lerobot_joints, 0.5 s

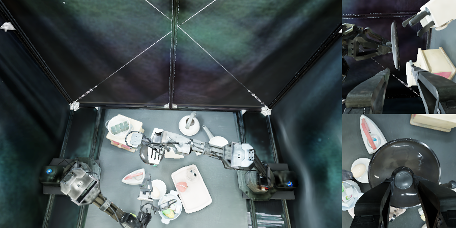R joints -9 31 -46 0 87 -1, 82 82 238, 5 29 -95, 99 -13 1, 26. L joints -35 26 10 73 111 -40, -22 95 213, 99 -14 -1, -1 0 -100, 33. Camera -211 10 1227, 44 -1 -90, 2 -100 2
{"right_j1.pos": -9.1, "right_j2.pos": 30.8, "right_j3.pos": -46.1, "right_j4.pos": 0.0, "right_j5.pos": 87.0, "right_j6.pos": -0.6, "right_grip.pos": 45, "left_j1.pos": -34.5, "left_j2.pos": 26.0, "left_j3.pos": 10.1, "left_j4.pos": 73.2, "left_j5.pos": 110.6, "left_j6.pos": -39.8, "left_grip.pos": 56}

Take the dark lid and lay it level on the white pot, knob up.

{"right_j1.pos": -9.1, "right_j2.pos": 30.8, "right_j3.pos": -46.2, "right_j4.pos": 0.0, "right_j5.pos": 87.0, "right_j6.pos": -0.6, "right_grip.pos": 20, "left_j1.pos": -27.9, "left_j2.pos": 22.3, "left_j3.pos": 15.0, "left_j4.pos": 76.6, "left_j5.pos": 105.7, "left_j6.pos": -39.9, "left_grip.pos": 54}
